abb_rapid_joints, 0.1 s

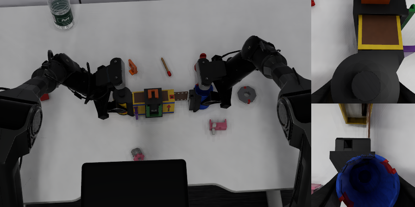R joints 10 119 -77 36 54 -107, 376 -141 48, -3 50 -86, 100 6 1, 49. L joints -14 121 -74 -51 50 110, 369 79 40, 1 -61 -79, -100 -2 0, 49. Camera -193 17 1144, 45 -2 -89, -5 -100 0
T_ROB_R: MoveAbsJ [9.5,119.5,-76.8,35.7,54.4,-107.2], vmax, fine, tool0;
T_ROB_R: g_MoveTo 48.6;
T_ROB_L: MoveAbsJ [-13.6,121.4,-73.7,-50.9,49.7,110.1], vmax, fine, tool0;
T_ROB_L: g_MoveTo 48.9;

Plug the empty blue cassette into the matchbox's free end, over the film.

T_ROB_R: MoveAbsJ [10.7,120.1,-77.8,35.9,54.5,-105.9], vmax, fine, tool0;
T_ROB_R: g_MoveTo 37.4;
T_ROB_L: g_MoveTo 36.8;
